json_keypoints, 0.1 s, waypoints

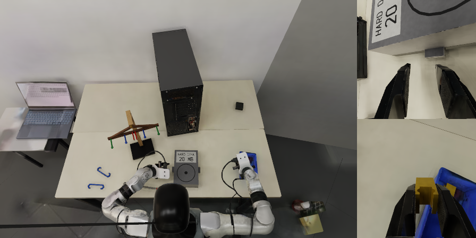R 307 -322 106, 77 9 -64, 24 -96 16, 20. L 295 47 51, 43 -62 -65, -83 2 -56, 29. Camera -83 -37 1147, 53 2 -85, -1 -100 -3
{"right": {"points": [214.9, -332.8, 182.2, 302.0, -303.5, 102.4, 311.5, -341.5, 108.8]}, "left": {"points": [243.8, 121.8, 129.3, 275.0, 47.3, 37.2, 315.7, 46.5, 64.7]}}

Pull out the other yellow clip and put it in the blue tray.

{"right": {"points": [232.0, -356.8, 195.0, 305.9, -348.6, 100.3, 306.8, -368.5, 101.4]}, "left": {"points": [244.2, 122.5, 129.6, 275.0, 47.5, 37.9, 314.9, 46.8, 64.4]}}
